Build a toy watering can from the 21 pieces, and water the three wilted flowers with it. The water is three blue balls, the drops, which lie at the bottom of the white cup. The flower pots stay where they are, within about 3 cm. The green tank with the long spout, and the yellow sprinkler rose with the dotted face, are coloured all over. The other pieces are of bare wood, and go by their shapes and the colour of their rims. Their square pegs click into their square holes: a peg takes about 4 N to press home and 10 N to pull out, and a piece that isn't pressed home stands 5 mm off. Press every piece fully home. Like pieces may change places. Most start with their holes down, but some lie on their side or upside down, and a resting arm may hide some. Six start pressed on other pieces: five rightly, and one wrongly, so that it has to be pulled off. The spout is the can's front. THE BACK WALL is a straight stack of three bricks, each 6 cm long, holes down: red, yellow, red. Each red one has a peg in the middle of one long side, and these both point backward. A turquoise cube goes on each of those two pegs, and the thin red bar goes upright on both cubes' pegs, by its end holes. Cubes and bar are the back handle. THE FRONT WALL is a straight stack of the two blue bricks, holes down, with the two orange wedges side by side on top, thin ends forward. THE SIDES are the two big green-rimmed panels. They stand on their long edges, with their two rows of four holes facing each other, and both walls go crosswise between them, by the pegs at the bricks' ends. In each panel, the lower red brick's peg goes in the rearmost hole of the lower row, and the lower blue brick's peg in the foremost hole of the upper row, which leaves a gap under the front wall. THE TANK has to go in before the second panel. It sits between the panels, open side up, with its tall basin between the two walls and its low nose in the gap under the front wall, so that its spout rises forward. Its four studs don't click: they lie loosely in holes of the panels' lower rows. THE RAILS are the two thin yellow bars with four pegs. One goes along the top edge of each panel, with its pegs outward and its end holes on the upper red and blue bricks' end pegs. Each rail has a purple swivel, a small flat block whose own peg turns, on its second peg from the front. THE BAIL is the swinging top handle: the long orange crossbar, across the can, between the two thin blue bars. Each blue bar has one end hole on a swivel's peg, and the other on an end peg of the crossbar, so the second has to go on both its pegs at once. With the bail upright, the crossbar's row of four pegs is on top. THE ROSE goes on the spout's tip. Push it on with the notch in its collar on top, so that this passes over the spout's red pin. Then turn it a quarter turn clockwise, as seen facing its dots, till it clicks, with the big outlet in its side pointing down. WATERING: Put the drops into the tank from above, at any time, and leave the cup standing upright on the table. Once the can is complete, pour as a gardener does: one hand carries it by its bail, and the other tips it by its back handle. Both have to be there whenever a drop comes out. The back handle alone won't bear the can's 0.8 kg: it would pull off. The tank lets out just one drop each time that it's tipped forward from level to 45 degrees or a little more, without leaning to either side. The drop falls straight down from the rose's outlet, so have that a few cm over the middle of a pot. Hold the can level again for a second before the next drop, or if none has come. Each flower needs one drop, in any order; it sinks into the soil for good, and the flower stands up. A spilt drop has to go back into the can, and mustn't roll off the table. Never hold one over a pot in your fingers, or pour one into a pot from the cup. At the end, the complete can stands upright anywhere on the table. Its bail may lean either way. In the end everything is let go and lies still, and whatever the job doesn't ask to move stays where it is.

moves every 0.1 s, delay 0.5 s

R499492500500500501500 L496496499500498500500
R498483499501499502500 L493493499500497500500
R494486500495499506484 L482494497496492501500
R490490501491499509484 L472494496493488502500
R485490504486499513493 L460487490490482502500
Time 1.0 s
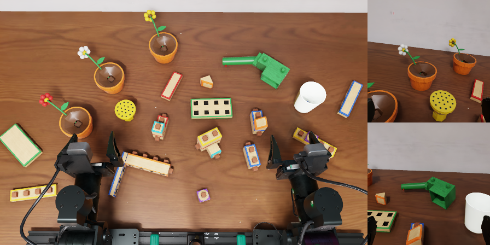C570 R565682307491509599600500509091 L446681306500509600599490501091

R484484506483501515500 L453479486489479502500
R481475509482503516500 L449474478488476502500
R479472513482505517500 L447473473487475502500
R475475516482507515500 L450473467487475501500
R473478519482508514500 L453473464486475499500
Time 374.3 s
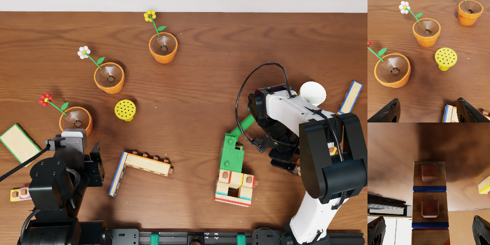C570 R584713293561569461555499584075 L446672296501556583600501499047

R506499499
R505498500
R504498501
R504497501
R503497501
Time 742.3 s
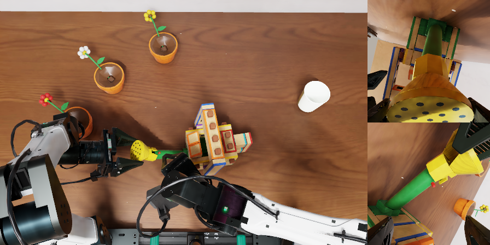C570 R490693292458570557452429552061 L471698301590541510479522595061

L502503499502493496490
L503502498502491495490
L504501497500491496490
L505501498498493496490
L505502499496495497490
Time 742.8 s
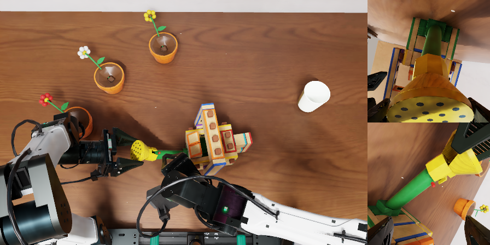C570 R490693292458570557452429552061 L471698301590541511479520596061

L506503500496496498490
L506503499496497499490
L506502499495497499490
L504501499495497499490
L503500498496497499490
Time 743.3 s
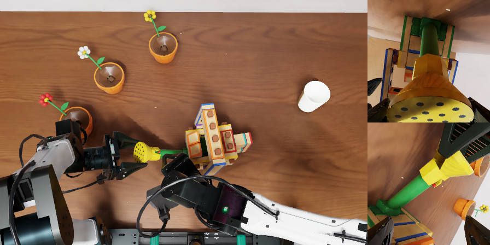C570 R490693292458570557452429552061 L473700301591536520473516595061

L502499498497498499490
L501500497497499500490
L501500497
L501500498
L501499498
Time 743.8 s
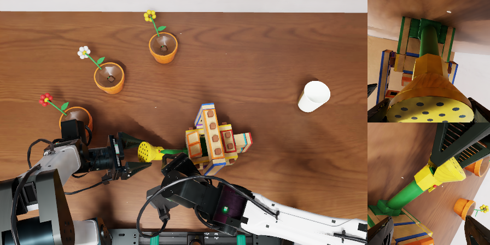C570 R490693292458570557452429552061 L475702301591535521472516595061

L501499498
L501500498
L501499498
L501499498
L501500498
L501499498
L501500498
L501500498
L501499498
L501499498
L501500498
L501500498
L501499498
L501500498
L501500498
L501500498
L501500497
L501500498
L501499498
L501500498
L500498502502501500490
L499497506505503501490
L499498507513508502490
L499498508521513503490
L499499507530518506490
L499501505537522507490
L498501505541524508490
L498502504544525508490
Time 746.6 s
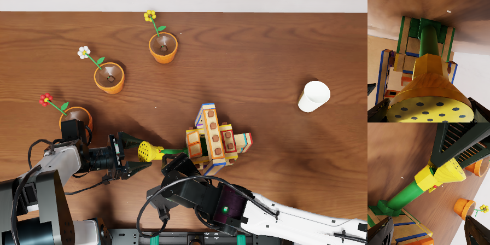C570 R490693292458570557452429552061 L475702302591535520473516595061

L498502504545526508490
L498502504544526508490
L498502503543526507490
L498502501542526507490
L498503500541526506490
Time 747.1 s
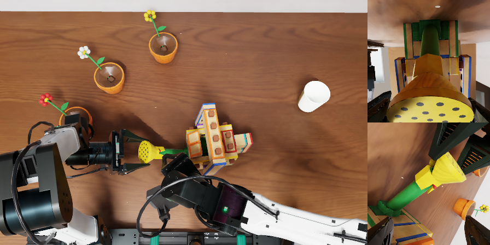C570 R490693292458570557452429552061 L475701302593534509494489599061

L498503499540525506490
L499503499536524506490
L499502498533522506490
L499502499528519506490
L498502499525517506490
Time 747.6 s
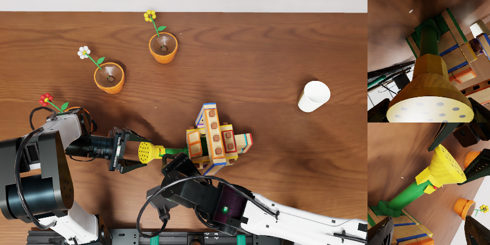C570 R490693292458570557452429552061 L476701301592540498525445580061

L498502500521514506490
L497501500517512505490
L497501500513510505490
L497501501511508505490
L498501501508506504490
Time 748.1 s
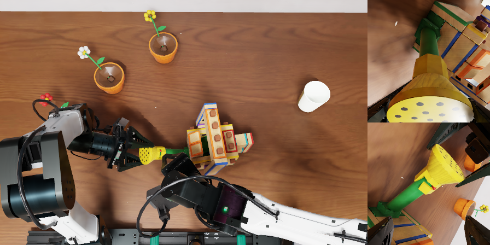C570 R490693292458570557452429552061 L476701299589545493543423547061

L498501501507505504490
L498501501506504504490
L498501501505504504490
L498501501505504504490
L498501501505504504490
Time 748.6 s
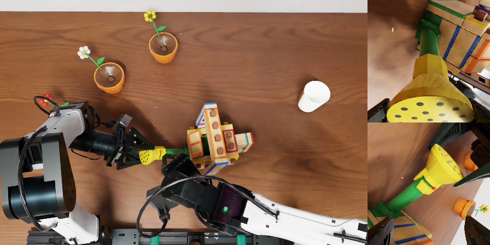C570 R490693292458570557452429552061 L476701298588547491547418532061

L498501501505504504490
L498501501505504504490
L498501501505504505490
L498501501506505505490
L498501500507505505490
L497501500508506505490
L498501500508506505490
L498501501508506505490
L497501501508506505490
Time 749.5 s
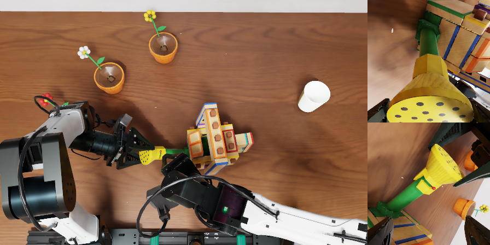C570 R490693292458570557452429552061 L476701298588547491548418530061

L497501501507505504490
L497501501507505504490
L497501501507505504490
L497501501507505504490
L497501501507505504490
L497501501507505505490
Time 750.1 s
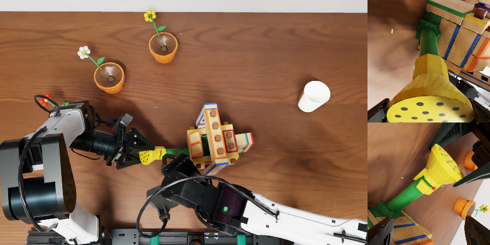C570 R490693292458570557452429552061 L476701298587548490549417528061

L497501501507505504490
L497501501507505504490
L497501501507505505490
L497501501507505505490
L497501501506505504490
L497501501506505505525
L497501501507505504525
L497501501506504504520
L497499503505502503500
L497499504504501503500
L497498504504501502500
